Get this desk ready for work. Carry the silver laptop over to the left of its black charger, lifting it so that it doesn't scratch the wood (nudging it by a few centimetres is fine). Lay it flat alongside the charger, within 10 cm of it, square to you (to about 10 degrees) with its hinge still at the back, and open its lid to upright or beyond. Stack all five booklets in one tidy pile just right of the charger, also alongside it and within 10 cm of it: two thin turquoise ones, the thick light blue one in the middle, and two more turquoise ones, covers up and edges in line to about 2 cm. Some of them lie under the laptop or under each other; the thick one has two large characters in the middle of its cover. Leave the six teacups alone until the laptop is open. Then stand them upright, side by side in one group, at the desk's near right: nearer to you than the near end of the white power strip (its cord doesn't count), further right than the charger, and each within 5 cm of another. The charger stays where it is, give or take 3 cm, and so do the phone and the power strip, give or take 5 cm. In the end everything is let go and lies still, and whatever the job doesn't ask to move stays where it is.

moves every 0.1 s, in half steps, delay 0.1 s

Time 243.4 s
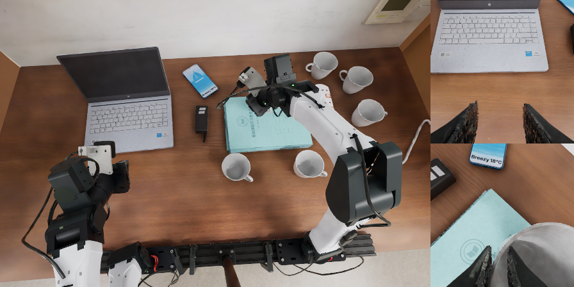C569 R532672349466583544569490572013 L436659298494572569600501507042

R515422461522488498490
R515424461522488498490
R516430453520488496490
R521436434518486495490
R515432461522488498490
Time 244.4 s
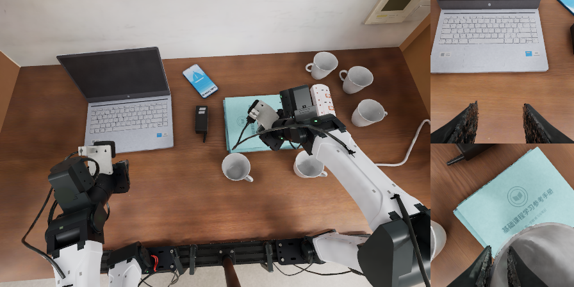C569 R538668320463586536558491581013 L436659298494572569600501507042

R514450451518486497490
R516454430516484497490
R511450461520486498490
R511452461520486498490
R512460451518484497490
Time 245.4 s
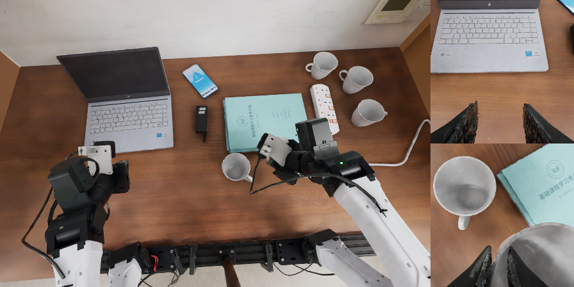C569 R543670296462588529549493587013 L436659298494572569600501507042

R503536492516490499490
R499532508520492500490
R497528514520494500490
R499516514516494501490
R499510514514494499490
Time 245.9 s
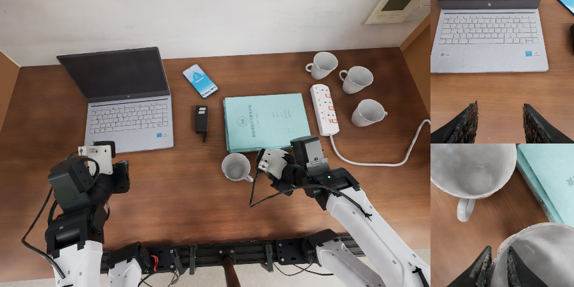C569 R544683292461588529547492588013 L436659298494572569600501507042

R497506518514496499490
R499504518516496499490
R499498518514496499490
R500494520514496499490
R498492522516496499490
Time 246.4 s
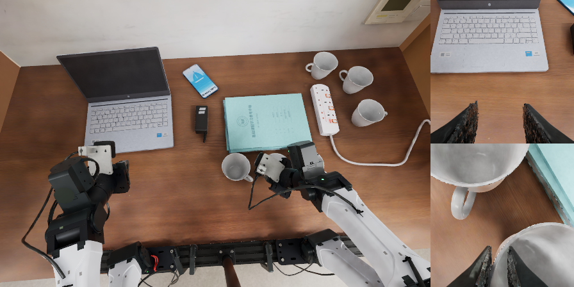C569 R544688292461588528546492588013 L436659298494572569600501507042

R500494522516496501490
R501498518514496499490
R501502514510496497490
R503502510508496497490
R505500508508498497490
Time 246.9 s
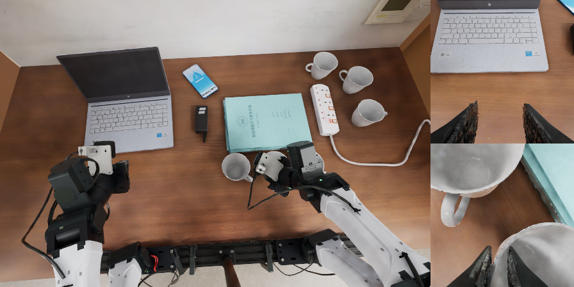C569 R543689294460586532546489588013 L436659298494572569600501507042

R504500506506498498490
R506500504506498498490
R506500504506498496490
R504500504506498496490
R506500504506498498490
R506500504506498496490
R506498504506498496529
R506498504506498496529
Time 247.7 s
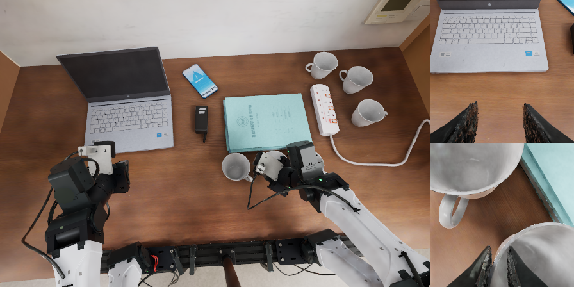C569 R543690294460586532546489588022 L436659298494572569600501507042

R506492505506498498519
R505484512508498497500
R510468505508500497500
R516452501508500499500
R531422510512504499500
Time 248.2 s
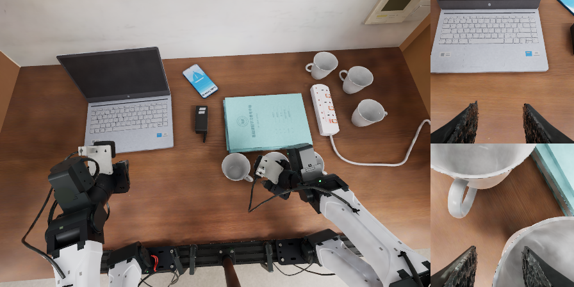C569 R545690290462588527545492589040 L436659298494572569600501507042

R542396523516510501500
R555390554518522499500
R566396575516532497500
R573418578510536495500
R576438574505538494500
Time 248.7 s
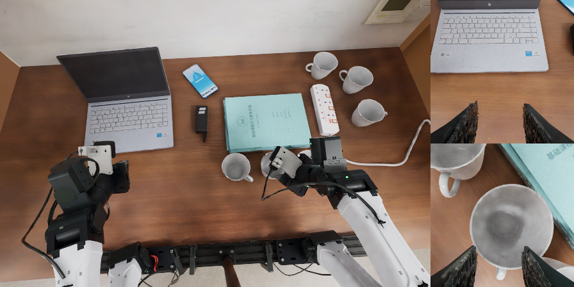C569 R556676295468589532559492580041 L436659298494572569600501507042

R567454563505532494500
R569462563505534492500
R575466564505536492500
R573470562503536492500
R577470564503536492500
